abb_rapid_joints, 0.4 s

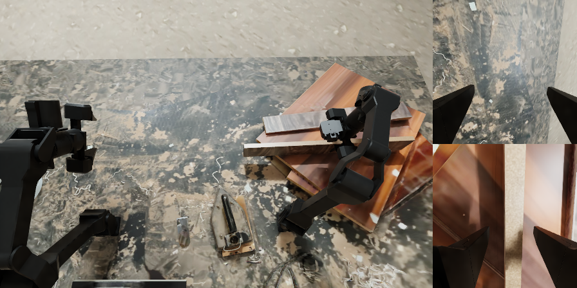R joints -31 104 89 -83 0 -120, 258 -473 130, -11 7 -99, 99 -1 -12, 52. L joints -1 62 70 -66 2 -84, 257 304 241, 53 -4 -85, 84 -11 53, 85. Camera -16 -50 861, 36 -2 -93, -2 -100 1
T_ROB_R: MoveAbsJ [-31.2,103.6,88.5,-82.6,0.3,-120.4], vmax, fine, tool0;
T_ROB_R: g_MoveTo 51.8;
T_ROB_L: MoveAbsJ [-0.8,61.9,70.3,-66.3,2.0,-84.2], vmax, fine, tool0;
T_ROB_L: g_MoveTo 85.2;

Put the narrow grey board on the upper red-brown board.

T_ROB_R: MoveAbsJ [-34.0,98.4,95.5,-86.8,-5.0,-123.4], vmax, fine, tool0;
T_ROB_R: g_MoveTo 60.1;
T_ROB_L: g_MoveTo 85.9;
